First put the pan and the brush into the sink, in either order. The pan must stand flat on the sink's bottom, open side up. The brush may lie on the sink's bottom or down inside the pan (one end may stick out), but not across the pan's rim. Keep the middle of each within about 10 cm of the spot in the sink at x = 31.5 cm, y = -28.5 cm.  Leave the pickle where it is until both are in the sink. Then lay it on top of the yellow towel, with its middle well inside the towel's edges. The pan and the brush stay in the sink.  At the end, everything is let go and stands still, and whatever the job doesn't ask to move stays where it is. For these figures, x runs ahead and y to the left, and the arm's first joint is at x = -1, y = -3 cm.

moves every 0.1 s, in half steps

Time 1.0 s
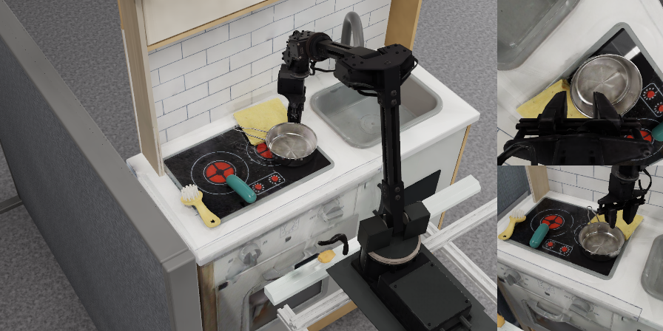C547 R526746511500600497487497401028

R483524515502468500500
R485524511502478500500
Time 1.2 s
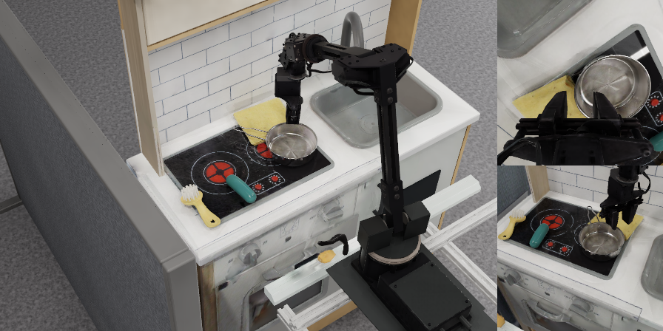C547 R524749512500600498498498400028

R491514504502488500500
R494506501
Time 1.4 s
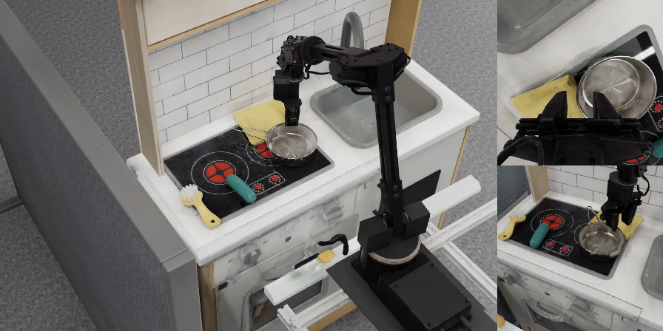C547 R524750513500600499501499400028

hold
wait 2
R498516498
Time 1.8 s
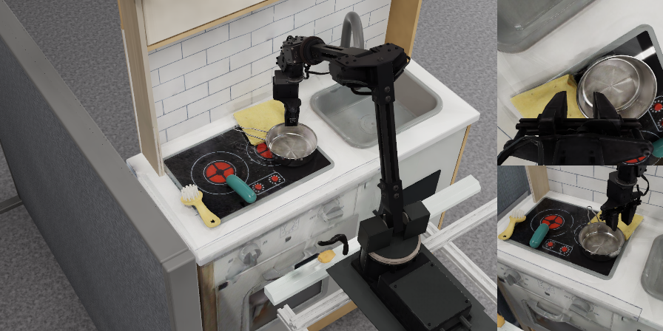C547 R524750513499600499502499400028

R499532494
R502538492
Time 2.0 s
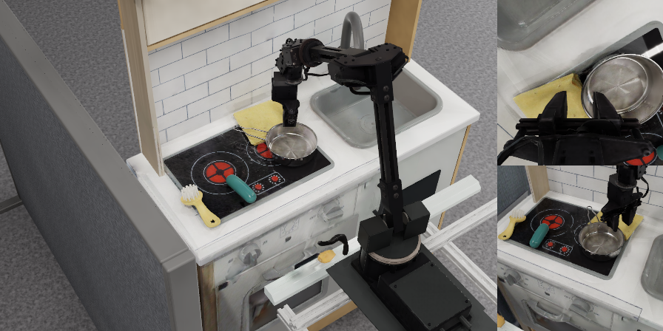C547 R523752514499600502502502400028

R502538492
R501526494496502499492
